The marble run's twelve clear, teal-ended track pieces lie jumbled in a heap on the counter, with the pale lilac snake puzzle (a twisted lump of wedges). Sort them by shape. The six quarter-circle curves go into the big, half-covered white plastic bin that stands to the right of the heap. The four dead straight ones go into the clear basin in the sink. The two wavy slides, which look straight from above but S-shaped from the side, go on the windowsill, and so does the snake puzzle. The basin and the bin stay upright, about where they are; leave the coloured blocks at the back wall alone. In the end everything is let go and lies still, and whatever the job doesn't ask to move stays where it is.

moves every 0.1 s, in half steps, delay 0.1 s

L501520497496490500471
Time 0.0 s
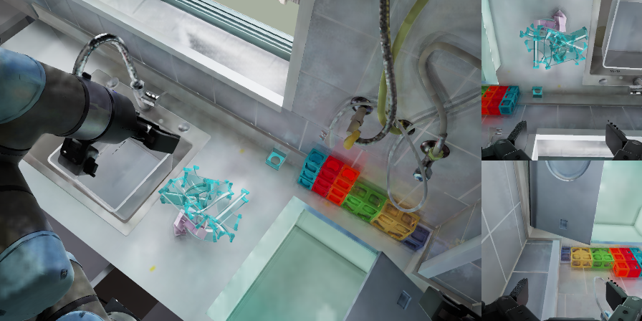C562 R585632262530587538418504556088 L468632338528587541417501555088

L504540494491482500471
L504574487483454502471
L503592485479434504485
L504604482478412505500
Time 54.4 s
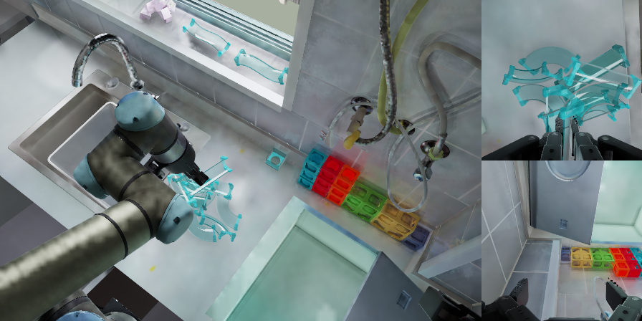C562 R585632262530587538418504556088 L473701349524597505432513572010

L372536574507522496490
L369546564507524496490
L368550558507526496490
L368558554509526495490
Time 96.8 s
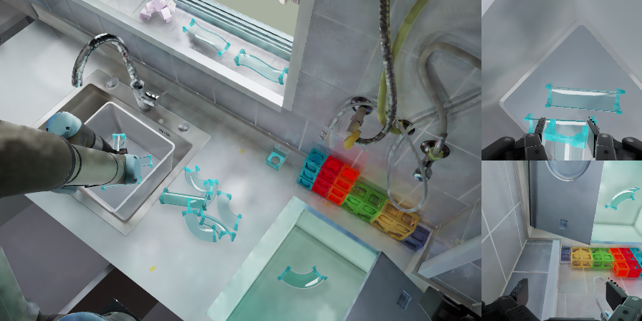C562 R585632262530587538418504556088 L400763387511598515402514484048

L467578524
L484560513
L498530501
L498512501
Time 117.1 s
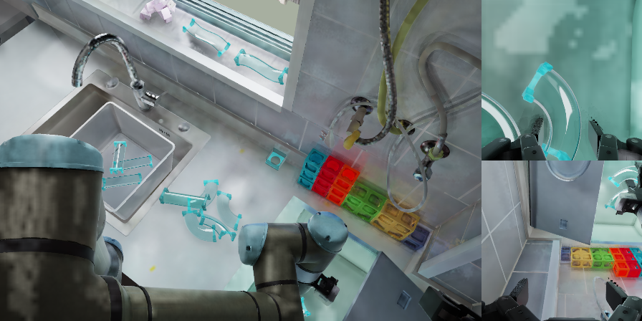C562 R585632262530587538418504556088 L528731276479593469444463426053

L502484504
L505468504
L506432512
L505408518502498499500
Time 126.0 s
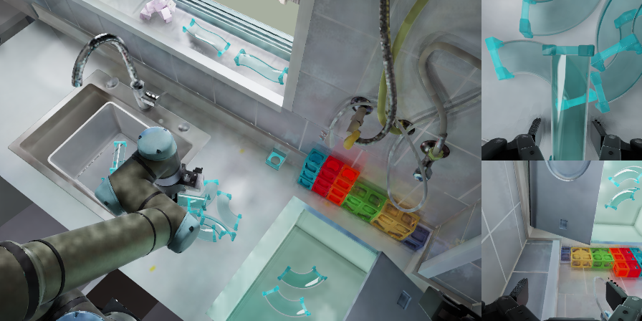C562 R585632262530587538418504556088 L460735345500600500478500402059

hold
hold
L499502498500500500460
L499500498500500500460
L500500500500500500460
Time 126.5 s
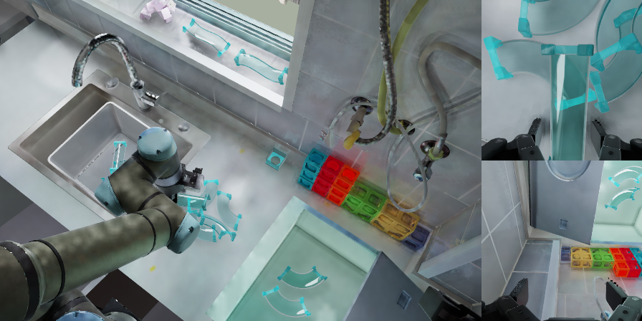C562 R585632262530587538418504556088 L460735345500600500478500402045

L500498500500500500460
L500498500500500500463
L500498500500500500463
L501498502500500500463
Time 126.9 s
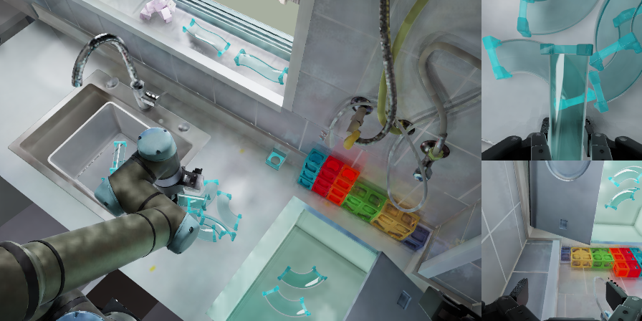C562 R585632262530587538418504556088 L460735345500600500478500402037

hold
L501484502
L500470500
L501444502
L501428502
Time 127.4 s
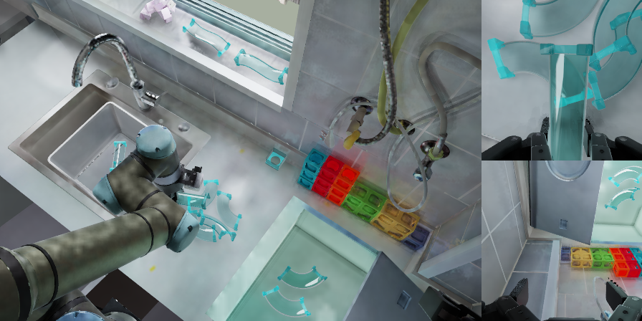C562 R585632262530587538418504556088 L460731345499600500478499402037

L501426502
L500436500
L500464500
L501484502
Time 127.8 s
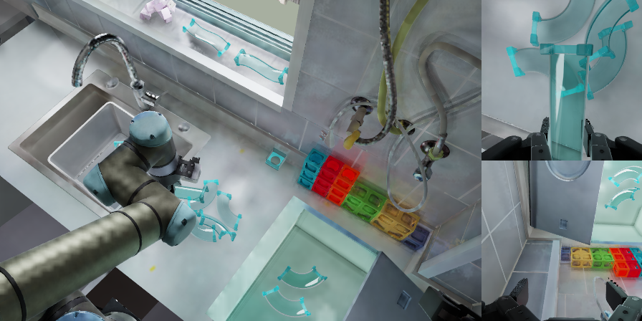C562 R585632262530587538418504556088 L460719345499600500478500402037

hold
hold
L479502508
L459504516500504500490
L417512531501510502490
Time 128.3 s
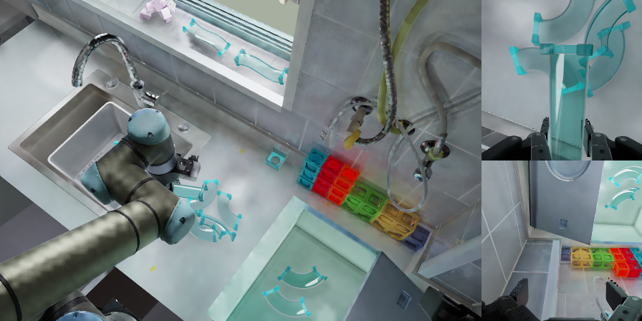C562 R585632262530587538418504556088 L457719346500600500478500403037

L392516539499516503490
L365520548498520505490
L360520551497524508490
L358528552497528508490
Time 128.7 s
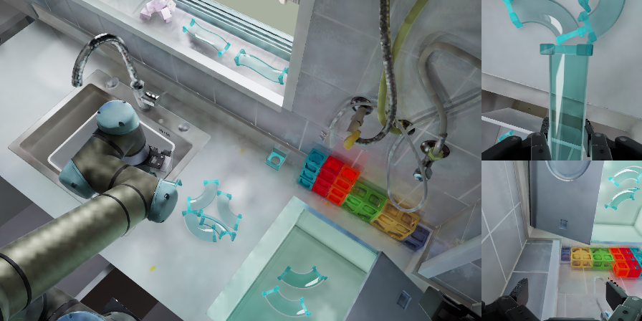C562 R585632262530587538418504556088 L435723354496600499466498406037

L361534553497530508490
L371548550496530506490
L379556548496530509490
L397572544495528507490
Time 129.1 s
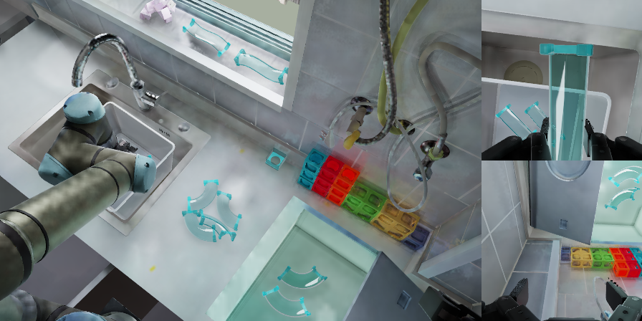C562 R585632262530587538418504556088 L411730364492600498449494414037

L407580543496528509490
L427596537496526506490
L437604534496526506490
L441614539494524505490
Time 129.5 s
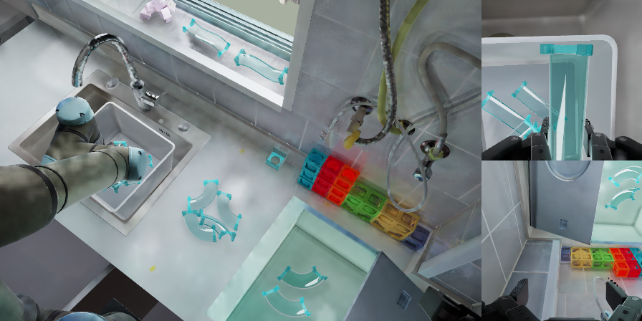C562 R585632262530587538418504556088 L396747371487599498435490425037

L439616547495524507490
L438592559495520507490
L441564561496516505490
L443528569496512502490
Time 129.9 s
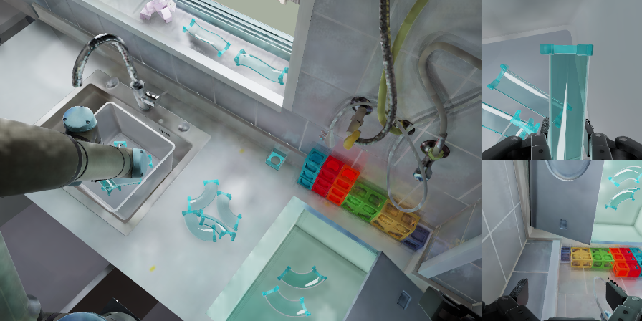C562 R585632262530587538418504556088 L386764381482598497426485434037

L446518566496510502490
L463520546
L479536524
L494528505
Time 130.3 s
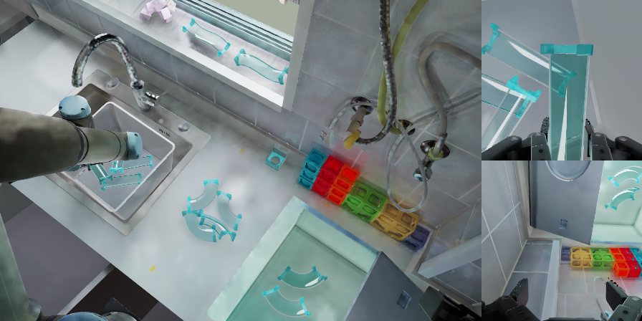C562 R585632262530587538418504556088 L379768390481598496423483438037

L495514503
L497500499
hold
L499502498
L499504498
L499506498
L499508498
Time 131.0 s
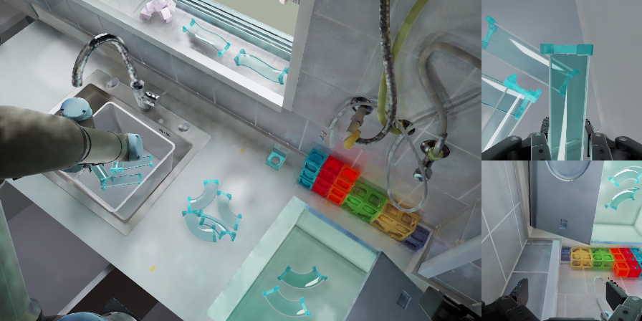C562 R585632262530587538418504556088 L378770391481598496423483438037

L499508498
L499508498
L500506500
L499506498
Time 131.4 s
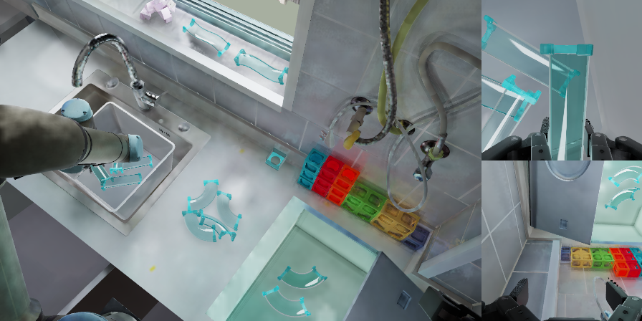C562 R585632262530587538418504556088 L378771391481598496423483438037

L500506500
L500506500
L499506498
L498506501
